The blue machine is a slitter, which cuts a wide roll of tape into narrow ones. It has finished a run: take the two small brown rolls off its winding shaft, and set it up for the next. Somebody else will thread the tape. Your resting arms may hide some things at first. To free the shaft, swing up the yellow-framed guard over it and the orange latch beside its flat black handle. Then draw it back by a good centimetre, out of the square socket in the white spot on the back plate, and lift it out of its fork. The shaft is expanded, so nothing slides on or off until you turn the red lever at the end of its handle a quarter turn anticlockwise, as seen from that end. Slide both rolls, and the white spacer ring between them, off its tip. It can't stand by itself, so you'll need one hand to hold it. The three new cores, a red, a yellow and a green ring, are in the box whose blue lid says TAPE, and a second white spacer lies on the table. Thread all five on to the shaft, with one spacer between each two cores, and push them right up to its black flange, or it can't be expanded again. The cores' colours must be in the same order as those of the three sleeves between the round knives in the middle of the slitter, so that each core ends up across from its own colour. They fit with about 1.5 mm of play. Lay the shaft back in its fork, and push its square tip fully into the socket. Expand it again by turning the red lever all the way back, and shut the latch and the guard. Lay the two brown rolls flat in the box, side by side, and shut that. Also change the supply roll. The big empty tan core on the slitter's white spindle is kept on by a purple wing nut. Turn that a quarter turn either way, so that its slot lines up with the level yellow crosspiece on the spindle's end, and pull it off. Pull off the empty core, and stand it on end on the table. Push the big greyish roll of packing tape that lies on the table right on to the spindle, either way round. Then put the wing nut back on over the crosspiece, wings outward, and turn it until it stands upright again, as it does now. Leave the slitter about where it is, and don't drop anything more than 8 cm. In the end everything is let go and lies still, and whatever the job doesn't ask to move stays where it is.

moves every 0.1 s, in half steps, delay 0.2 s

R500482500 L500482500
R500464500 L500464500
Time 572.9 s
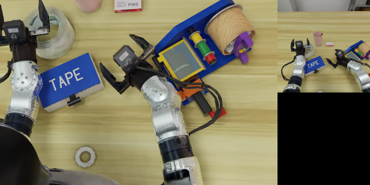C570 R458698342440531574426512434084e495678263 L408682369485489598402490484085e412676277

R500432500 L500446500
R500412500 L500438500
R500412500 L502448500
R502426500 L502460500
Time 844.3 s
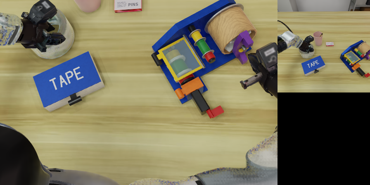C570 R529699335461551576411500455000e526648269 L427701355533588535429499570035e398640301

L500492506
L500492506
L500492506
L500492506
L500494506
L500496504
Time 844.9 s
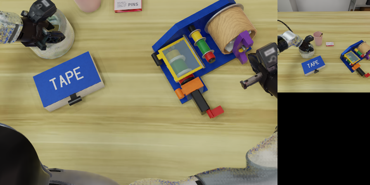C570 R529699335461551576411500455000e526648269 L427701356532588535428498570035e399640301

hold
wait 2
L500512500498500498505
L500526500498500498505
L498534500
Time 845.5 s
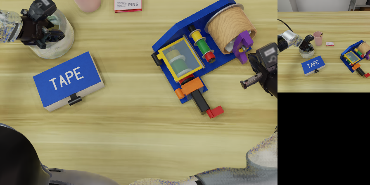C570 R529699335461551576411500455000e526648269 L427701357532588536429497570036e399640301

L496534496
L496528496
L498520496
L498518496
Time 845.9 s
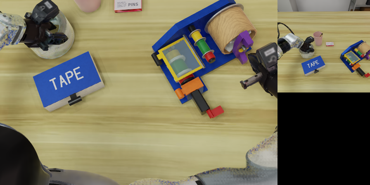C570 R529699335461551576411500455000e526648269 L427705357533587536429498570039e401643301

L498520496
L498524496
L498524496
L496522496
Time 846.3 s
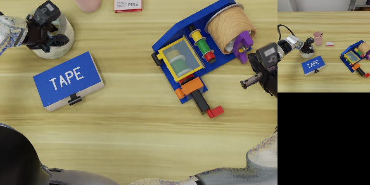C570 R529699335461551576411500455000e526648269 L427707357533587536429498570039e402644301

L496516494
L498510494
L498508494
L496508494
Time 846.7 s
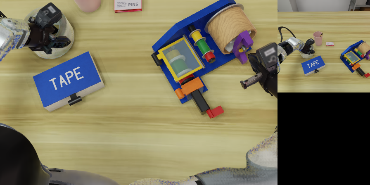C570 R529699335461551576411500455000e526648269 L427710357533587536429498570039e403646301

L496508494
L498508494
L498506496
L498504498
hold
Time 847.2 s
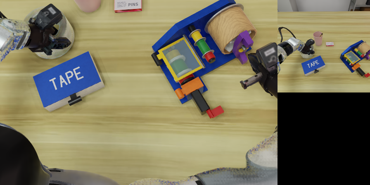C570 R529699335461551576411500455000e526648269 L427710357533587536429498570039e403646301

hold
L502500500500500500461
L502500500500500500461
L502500500500500500476
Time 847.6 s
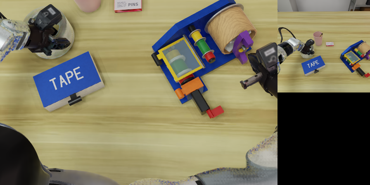C570 R529699335461551576411500455000e526648269 L427711357532588536428498570032e403646301

L502500500498500500480
L502500500498500500480
L500500498500500500480
hold
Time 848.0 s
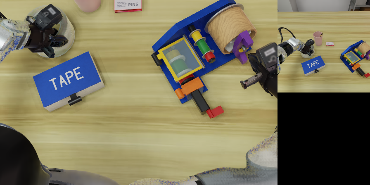C570 R529699335461551576411500455000e526648269 L427711357532588536428498570021e403646301

hold
hold
hold
L500490502
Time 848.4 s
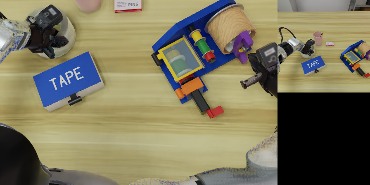C570 R529699335461551576411500455000e526648269 L427711356533588535429498570021e403646301

L498478502
L502468500500502500490
L508456502
L524450491504512498490
L533448480504518500490
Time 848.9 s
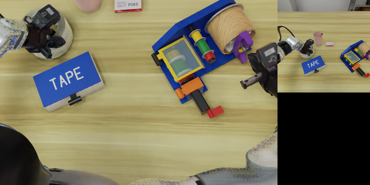C570 R529699335461551576411500455000e526648269 L426709355531589534429498570021e401644301

L550444463504528500490
L560440453504532500490
L561448443504534500490
L563458437504534498490
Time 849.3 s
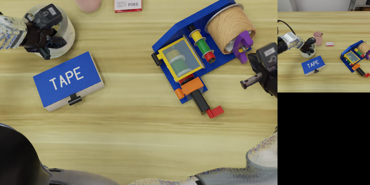C570 R529699335461551576411500455000e526648269 L431701350533589531438496578021e397639300

L559464439504530498490
L557468439504530498490
L557474437504530496490
L555478435504530496490
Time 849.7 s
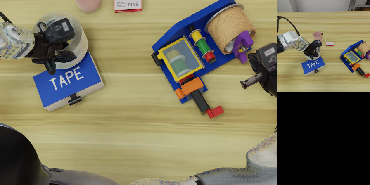C570 R529699335461551576411500455000e526648269 L439696339537590524454496589021e393635299

L542482456504520496490
L540486456504520496490
L543488448506522496490
L553490431504528494490
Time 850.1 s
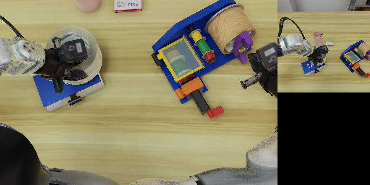C570 R529699335461551576411500455000e526648269 L446695328540590518468496595021e393634299

L539492450504520496490
L535498450502520496490e506520502
L537504444502522494490e510526503
L545506432504528494490
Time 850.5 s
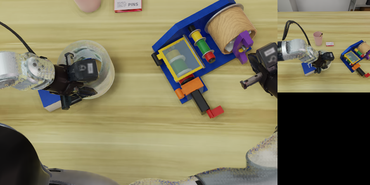C570 R529699335461551576411500455000e526648269 L452695318542590513481495598021e394635299

L532498462508520494490
L528508457504518494490
L524518453500516496490
L525520449500516496490
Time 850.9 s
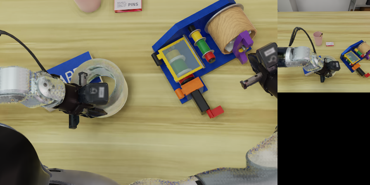C570 R529699335461551576411500455000e526648269 L458697307545589507494495600021e396639300

L522518461500512496490
L516516467500510496490
L515516471500508494490
L515512477500506494490
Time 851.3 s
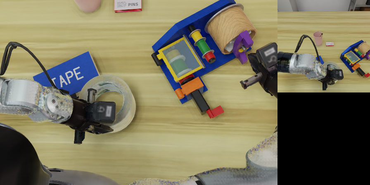C570 R529699335461551576411500455000e526648269 L460701299546589501502497600021e398643300

L515508481500506494490
L513504483502506496490
L511506485502504496490
L511504483500504496490
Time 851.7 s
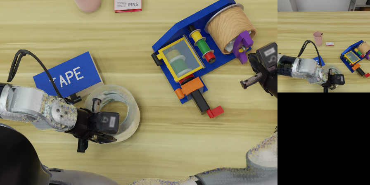C570 R529699335461551576411500455000e526648269 L462704295546589499506498600021e399646300

L511506483500504496490
L511502487500504496490
L510500491500504496490
L508496496
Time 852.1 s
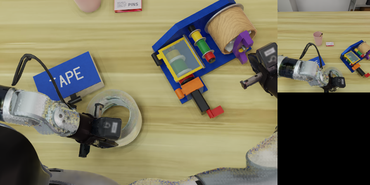C570 R529699335461551576411500455000e526648269 L462706292546589497508499600021e400647300

L508496496
L508496498
L508496498
L508496496
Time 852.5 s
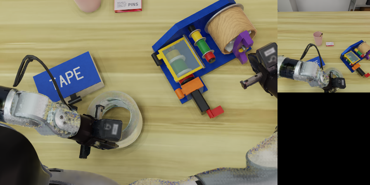C570 R529699335461551576411500455000e526648269 L462706292546589497508499600021e400648300

L506496496
L504498498
hold
hold
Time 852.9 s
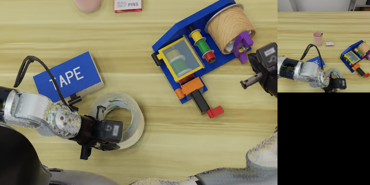C570 R529699335461551576411500455000e526648269 L463706291547588497509499600021e401648300

R500500500500500500540 L502506502
R500500500500500500540 L500514502
R500500500500500500539 L500516502
R500500500500500500519 L496520500
R500500500500500500506 L498520500
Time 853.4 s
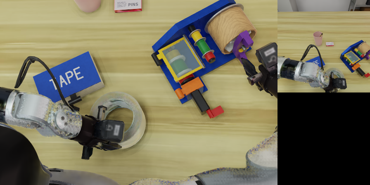C570 R529699335461551576411500455037e526648269 L464706292548587497509499600021e401649299

L498520502502500500490
L498518502
L498512500
L496506500
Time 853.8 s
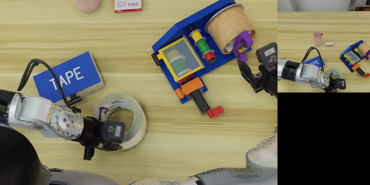C570 R529699335461551576411500455049e526648269 L464709292549587497508498600021e401650299

L498504500
L496504498
L496504500
L496504498
hold
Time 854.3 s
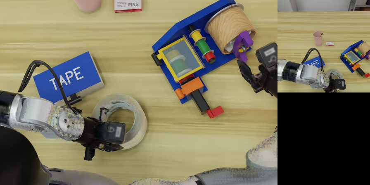C570 R529699335461551576411500455049e526648269 L464710292549587498508498600021e401651299

hold
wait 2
R495506510 L498500500500500500520
R491510518 L498500500500500500520
R491514524 L498490500500500502516
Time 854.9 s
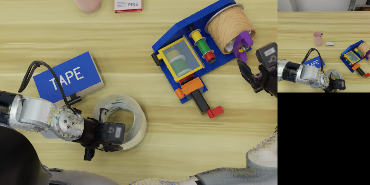C570 R528699336461551577411500455049e526648270 L464710292549587498509498600022e401651299

R493516524 L500478498
R493518526 L500468500
R495518526 L500464500
R503510514 L500468500
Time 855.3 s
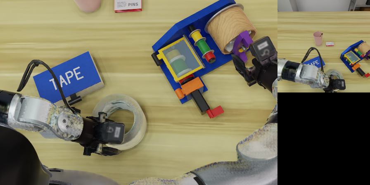C570 R525702341460550577411499454049e522652274 L463708292548588498509497600039e401650299

R510502503 L500472498
R508498500 L500476498
L500478500
L500482500
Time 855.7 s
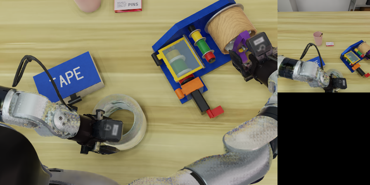C570 R525703343461551577411500455049e519655277 L463704292548588498509497600039e400647300

L498484500
L492486500498498498500
L488488501496496496500
L482486499494496494500
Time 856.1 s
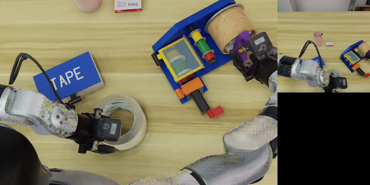C570 R526703343461551577411500455049e519655277 L463701292548588498509497600039e399646300

L478486497494496494500
L460484494492494492500
L445484491488490491500
L433492485486488491500
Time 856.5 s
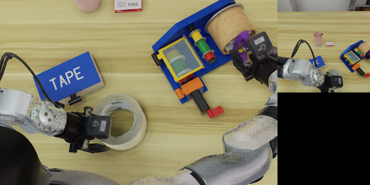C570 R525703343461551577411500455049e519655277 L458699292550587497505501600039e393643297

L437500481486488491500
L443504483488490493500
L467504486492496494500
L475504487494496494500
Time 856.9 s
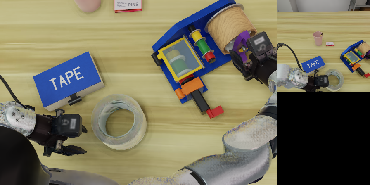C570 R525703343461551577411500455049e519655277 L446699290553584495495509599039e381639288

L473508487492496496500
L467510490492494498500
L474508491494494498500
L476508493494494500500
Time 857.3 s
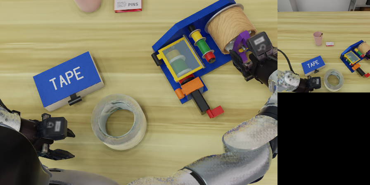C570 R525703343461551577411500455049e518655277 L440700288556583493492514599039e376637281

L480508493494496500500
L482508493494496500500
L480508493496496500500
L482506493496496500500
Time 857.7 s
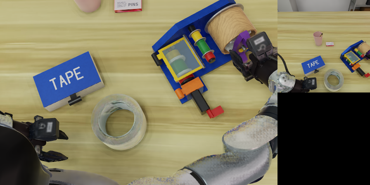C570 R525703343461551577411500455049e519655277 L436700287557582492490516598039e374635278

L484506493496496500500
L490506495
L492506496
L494504496
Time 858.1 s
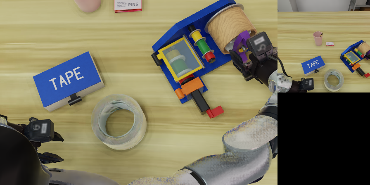C570 R525703343461551577411500455049e519655277 L434701287557582493488517598039e373634276

L496504496
L496504496
L496504496
L496502496
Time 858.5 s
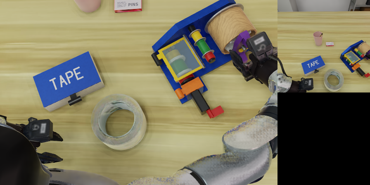C570 R525703343461551577411500455049e518655277 L434701287557582493488517598039e373634276

L498502496
hold
hold
hold
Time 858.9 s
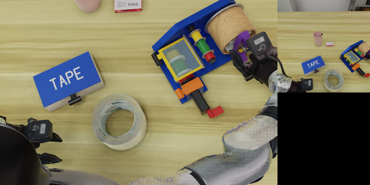C570 R525703343461551577411500455049e518655277 L433702286557582492487518597039e373634275

hold
R500500500500500500460
R500500500500500500460
R500500500500500500465
R502500500500500500467
R502500500500500500467
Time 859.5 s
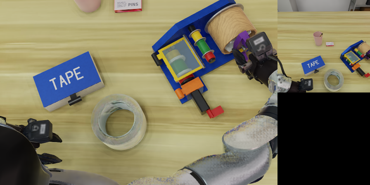C570 R525703343461551576411500454034e518655277 L433702286557582492487518597039e373634275

R502498500500502500467
hold
hold
hold
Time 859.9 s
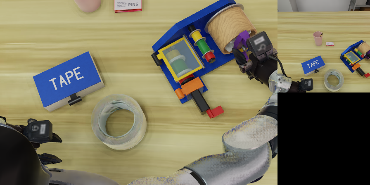C570 R525703343461551576411500455034e519655277 L433702286557582492487518597039e373634275

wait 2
R502500500505500488490
R502500500513500475490
R500500502518500465490
R500500502520500461490
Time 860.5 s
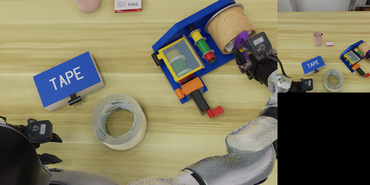C570 R526703343464551578411506455034e520653276 L433702286557582492487518597039e373634275

R500500502522500459490
R500500502522500457490
R500500500522500457490
R500500500520500457490
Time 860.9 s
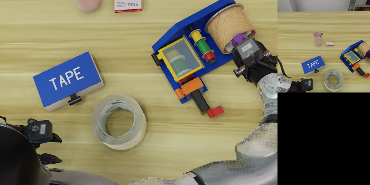C570 R526703343477548585416534458034e523651273 L433702286557582492487518597039e373634275

R500498500520500457490
R500498500522500457490
R500498500522500459490
R500498500520500457490
